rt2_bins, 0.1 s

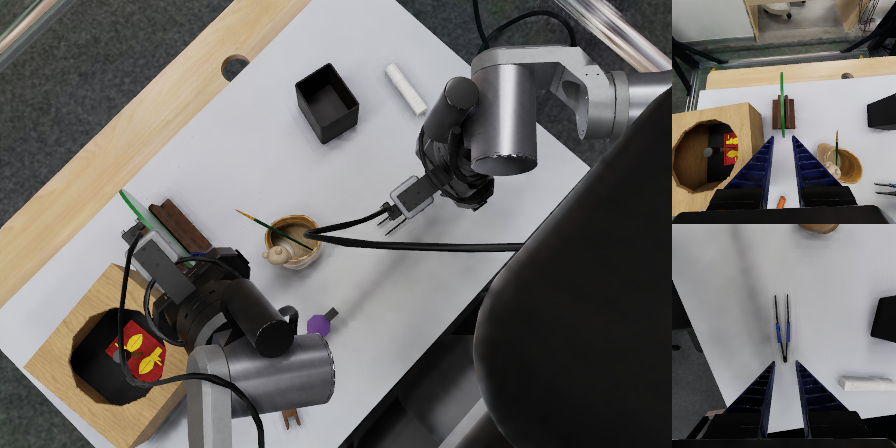R 214 -195 51, 3 17 -98, 99 -17 0, 31. L 373 124 162, 65 -4 -76, -7 -100 -1, 29. Camera 176 60 995, 11 -12 -99, -74 -68 0

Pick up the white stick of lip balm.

0 127 128 122 128 128 128 181 128 128 128 128 128 128 182
